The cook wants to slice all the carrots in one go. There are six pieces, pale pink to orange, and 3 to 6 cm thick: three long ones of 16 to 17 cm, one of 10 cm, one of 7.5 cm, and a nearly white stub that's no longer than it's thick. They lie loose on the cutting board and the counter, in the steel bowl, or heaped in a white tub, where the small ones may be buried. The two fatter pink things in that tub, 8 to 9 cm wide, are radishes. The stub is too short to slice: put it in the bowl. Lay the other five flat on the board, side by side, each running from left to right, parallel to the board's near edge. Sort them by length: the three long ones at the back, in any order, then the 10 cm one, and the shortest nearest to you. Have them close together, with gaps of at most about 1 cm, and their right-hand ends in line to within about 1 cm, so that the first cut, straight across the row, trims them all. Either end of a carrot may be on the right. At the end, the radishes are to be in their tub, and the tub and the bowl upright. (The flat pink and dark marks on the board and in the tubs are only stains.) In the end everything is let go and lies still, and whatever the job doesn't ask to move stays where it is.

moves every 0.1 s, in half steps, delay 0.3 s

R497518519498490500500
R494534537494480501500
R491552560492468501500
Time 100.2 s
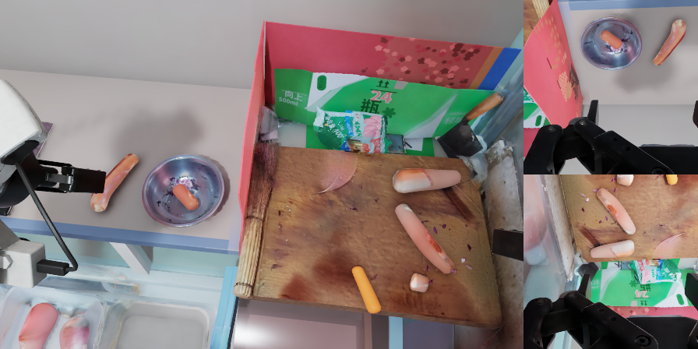C558 R584617299506587548401499513087e549572153 L437617322511588547401504516087e424572172

R489564575490460502500
R492556568490464502500
R495554572488462500500
R498550577488458498500
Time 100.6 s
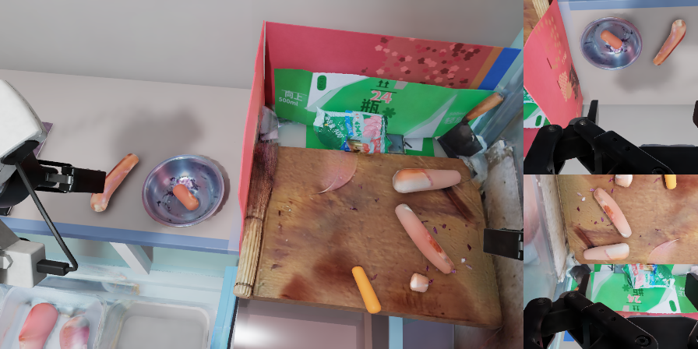C558 R583622303502588547400500504087e552568156 L437617322511588547401504516087e424572172

R500534565491466497500
R501538569490462498500
R499542573490458498500
R500548579490452498500
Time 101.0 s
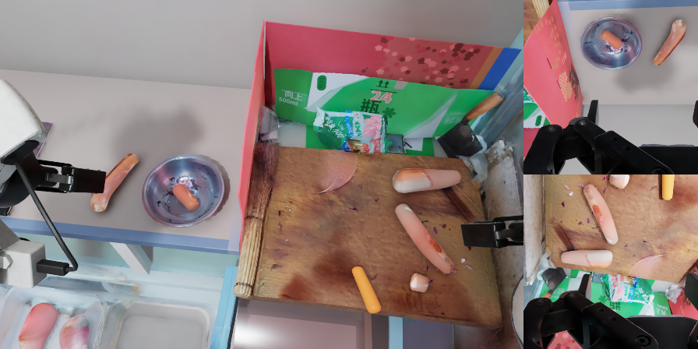C558 R582631311494591541401500486087e562559168 L437617322511588547401504516087e424572172

R501554585487450496500
R504556588487448494500
R506556590489448494500
R510556590489448492500
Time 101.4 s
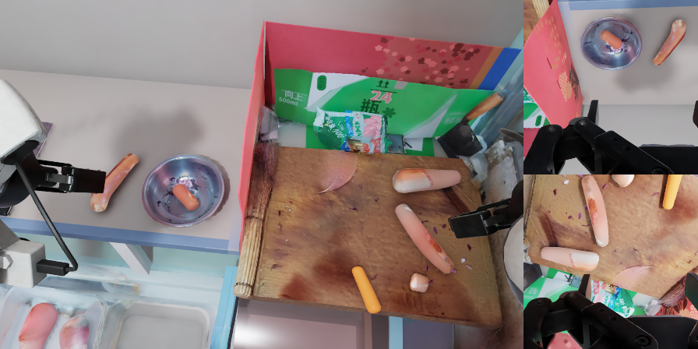C558 R581638319487593533406500465087e569551182 L437617322511588547401504516087e424572172

R514556587489448492500
R516556587490448489500
R517556582488448490500
R519556580488446488500
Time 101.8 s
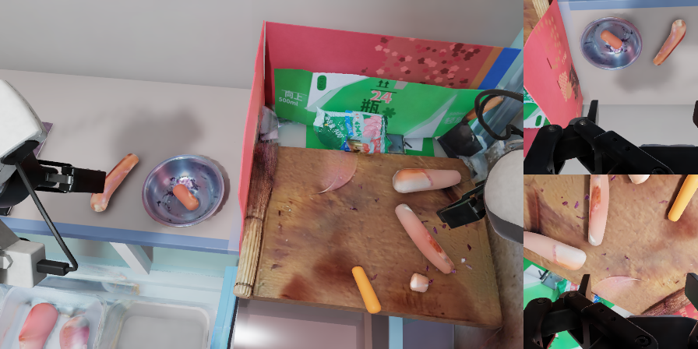C558 R581648329483596524418500442087e572546202 L437617322511588547401504516087e424572172

R521556580488446488500
R523556581490446487500
R525556581492448487500
R527558581492448487500
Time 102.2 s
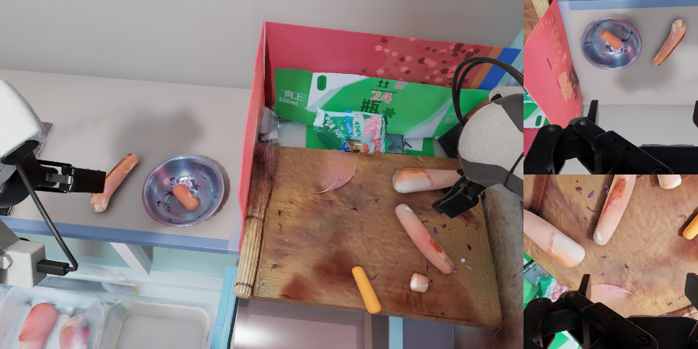C558 R582657338483597515436501423087e568546222 L437617322511588547401504516087e424572172

R529558581492448487500
R529560582494446487500
R529562584494448489500
R522546565495462493500
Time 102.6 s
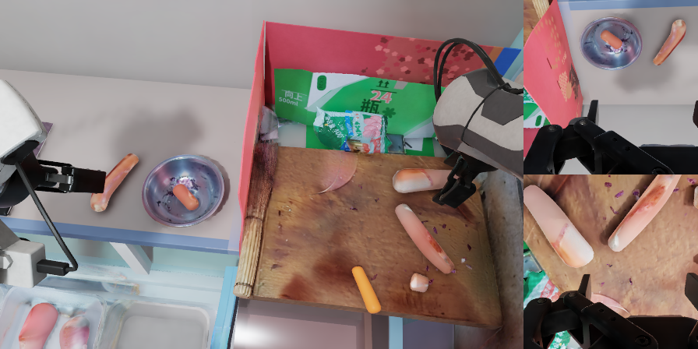C558 R586666348488599507459502409087e561549241 L437617322511588547401504516087e424572172

R522546563497464494500
R522542561497464494500
R519536560499468496500
R517534556500472498500
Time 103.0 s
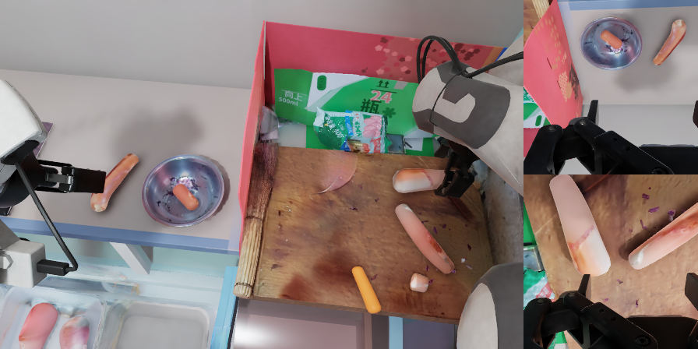C558 R589674356494600503479501402087e557556254 L437617322511588547401504516087e424572172

R514530550500476498500
R511524545500480500500
R508520541500484500500
R506514536502486502500
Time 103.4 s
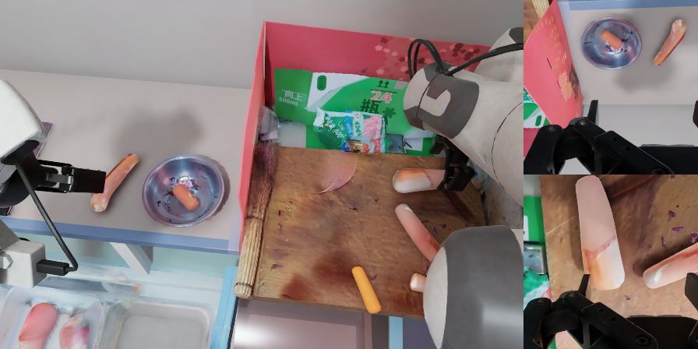C558 R593681363498600501495500400087e556561263 L437617322511588547401504516087e424572172

R505510532502488502500
R502508528503490504500
R502508528503490504500
R502508528502490502500
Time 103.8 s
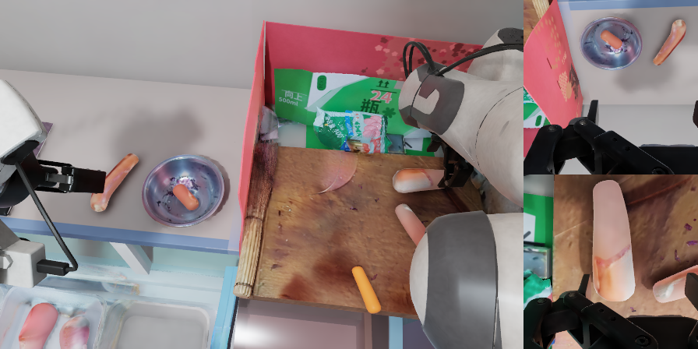C558 R595686367501600500504500400087e556566269 L437617322511588547401504516087e424572172

R502506526503492504500
R499502522503494504500
R499500518
R496496515
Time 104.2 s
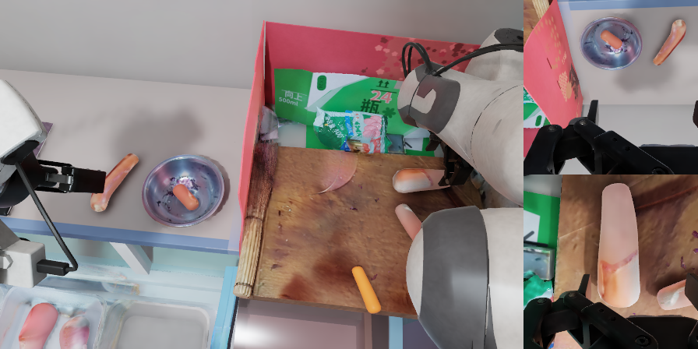C558 R596687369501600500508499400087e556568271 L437617322511588547401504516087e424572172

R496496513
R496494513
R496496511
R497498507
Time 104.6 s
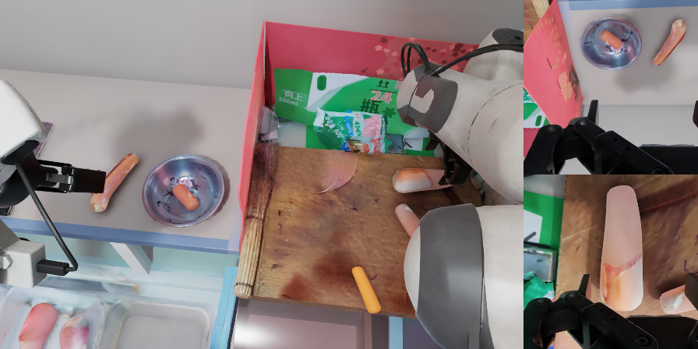C558 R596688370502600499510499400087e556569272 L437617322511588547401504516087e424572172

hold
hold
hold
hold
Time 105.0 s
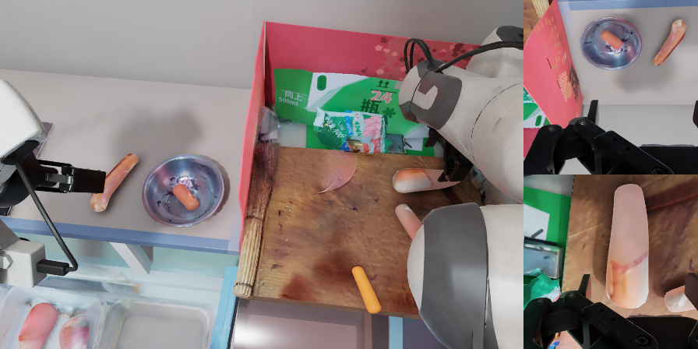C558 R596687372500600501511501401087e557569272 L437617322511588547401504516087e424572172

hold
hold
R504520501500502500500
R509542505500504500500
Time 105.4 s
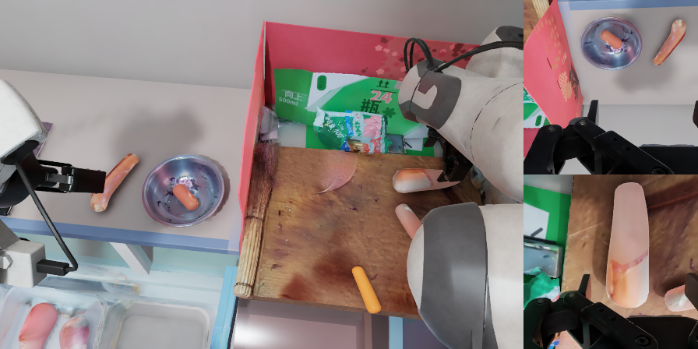C558 R596688372500600501511501401087e557569272 L437617322511588547401504516087e424572172

R509562507500506498500
R511570508500506498500
R510566513501506496500
R508554513503504495500
R506542513504504497500
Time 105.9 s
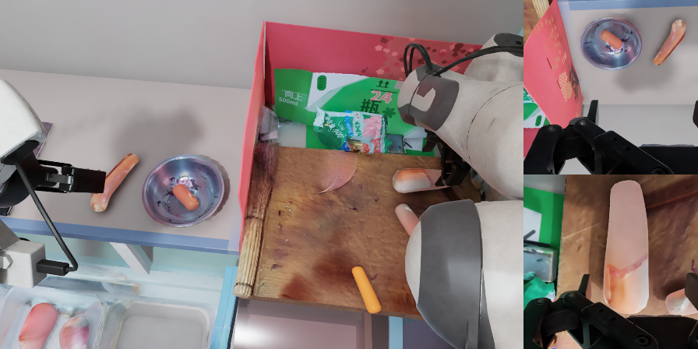C558 R596693371498600499509499400087e557571274 L437617322511588547401504516087e424572172

R504532514506504497500
R506522511506502497500
R506520511506502497500
R506518509
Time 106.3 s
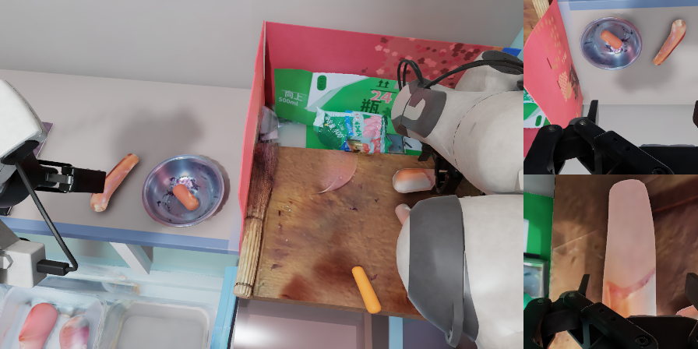C558 R596701371499600498508498400087e558576278 L437617322511588547401504516087e424572172

R506520509
R506520509
R504516510
R504510510
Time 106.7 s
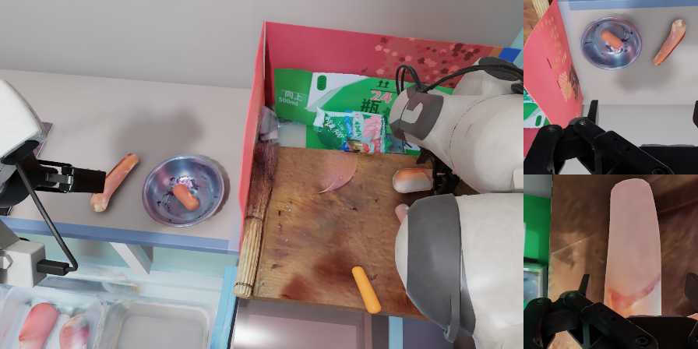C558 R597704372499600498507499400087e558577279 L437617322511588547401504516087e424572172

R504504510
R505502507
R503500506
hold
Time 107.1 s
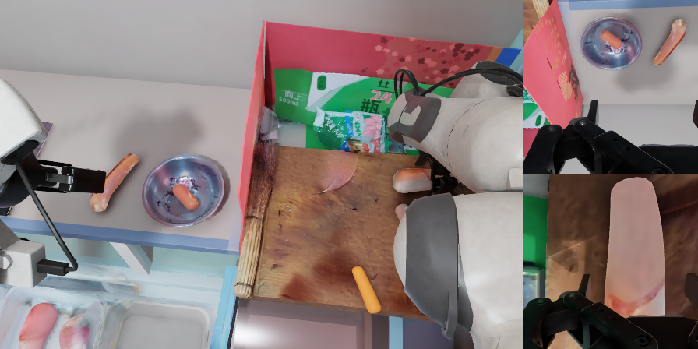C558 R597707372499600499507499400087e558579280 L437617322511588547401504516087e424572172

hold
hold
R499502496
R499502496
